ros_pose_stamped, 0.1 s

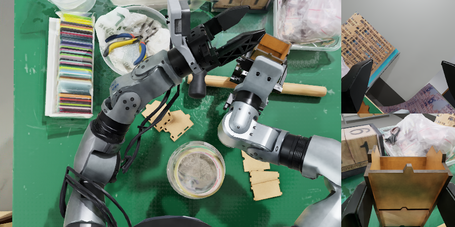R 384 -179 78, 86 -44 -25, -46 -89 -1, 59. L 380 -109 243, 38 -86 35, -75 -6 66, 78. Camera 162 12 742, 16 0 -99, -2 -100 0
right_pose: {position: {x: 0.3842, y: -0.1792, z: 0.0781}, orientation: {x: 0.765, y: -0.192, z: 0.598, w: 0.140}}
right_gripper: {position: 0.0586}
left_pose: {position: {x: 0.3795, y: -0.1090, z: 0.2430}, orientation: {x: 0.559, y: -0.106, z: 0.466, w: 0.678}}
left_gripper: {position: 0.0785}

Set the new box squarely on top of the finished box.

right_pose: {position: {x: 0.3799, y: -0.1811, z: 0.0665}, orientation: {x: 0.776, y: -0.189, z: 0.583, w: 0.150}}
right_gripper: {position: 0.0405}
left_pose: {position: {x: 0.3796, y: -0.1090, z: 0.2432}, orientation: {x: 0.559, y: -0.106, z: 0.466, w: 0.678}}
left_gripper: {position: 0.0799}
